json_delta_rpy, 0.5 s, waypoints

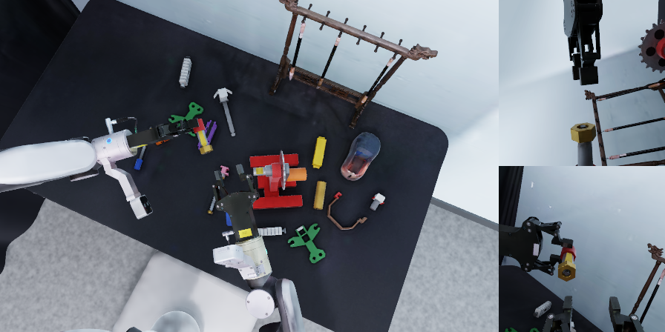R 444 15 290, 70 69 19, 62 -72 33, 40. L 497 130 314, 67 -73 14, 28 7 -96, 24. Camera 321 -96 1029, 21 11 -97, 48 -88 0

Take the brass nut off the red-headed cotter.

{"right": {"position": {"x": -12.3, "y": 36.5, "z": 6.9}, "rotation": {"roll": 2.0, "pitch": 0.9, "yaw": 2.8}, "grip": 0.57}, "left": {"position": {"x": -2.3, "y": -3.2, "z": 0.6}, "rotation": {"roll": -1.6, "pitch": 0.3, "yaw": 0.1}, "grip": 0.00}}
